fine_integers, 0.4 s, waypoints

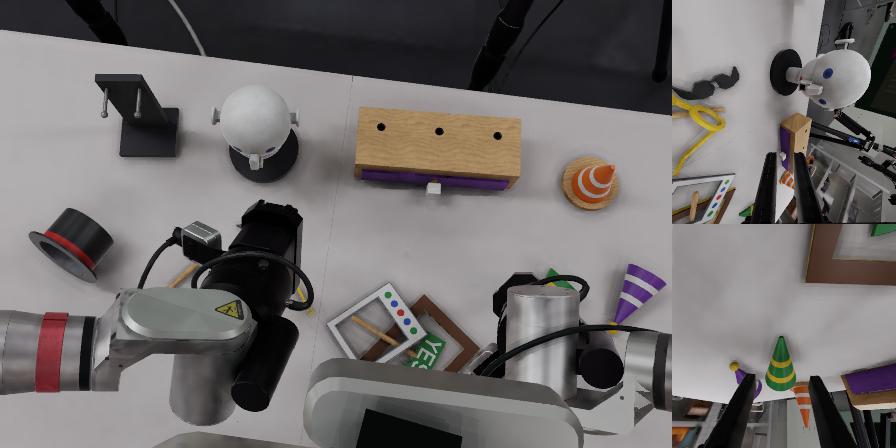R 270 -236 65, 32 -25 -91, 62 78 1, 55. L 320 94 129, 71 -15 -69, 70 3 72, 15. Camera 129 11 934, 24 3 -97, 13 -99 0
26979,-23634,6545,8998,25862,-1816,5486,31981,9419,12912,17270,16749,5812,1518

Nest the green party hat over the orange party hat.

27844,-24850,2761,8987,25930,-1927,5567,31970,9431,12902,17288,16745,5822,1579
